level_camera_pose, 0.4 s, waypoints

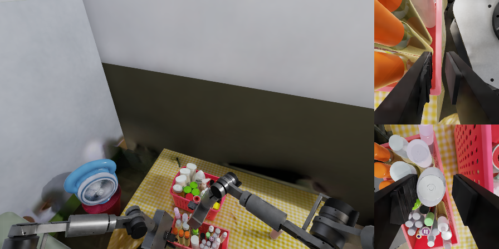R 36 825 358, -22 97 13, 53 0 85, 43. L -61 894 280, 42 91 -2, -30 12 -95, 17. Base. Camera 972, 0 63 78, 100 0 0
R509706339478597513553500585043 L485724320542591498470512405017 B500500500

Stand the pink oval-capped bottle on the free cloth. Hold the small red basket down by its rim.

R509707339478597513553500585023 L486724320543590498470512405001
